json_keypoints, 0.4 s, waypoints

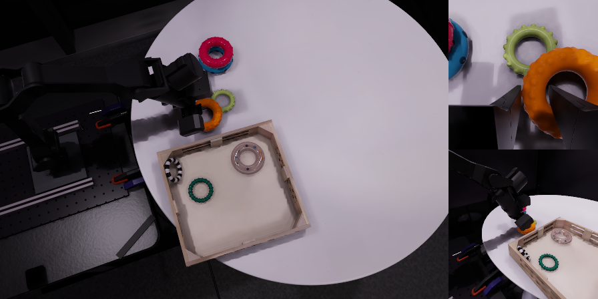R 423 -8 30, 53 2 -85, -16 -98 -12, 24. Camera 340 -409 899, 10 28 -95, 94 -33 0
{"arm": {"points": [359.0, -11.0, 131.2, 426.2, 13.1, 32.3, 419.4, -29.9, 27.0]}}

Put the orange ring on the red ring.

{"arm": {"points": [360.8, -8.2, 155.5, 425.6, 4.6, 54.9, 422.8, -15.0, 52.5]}}
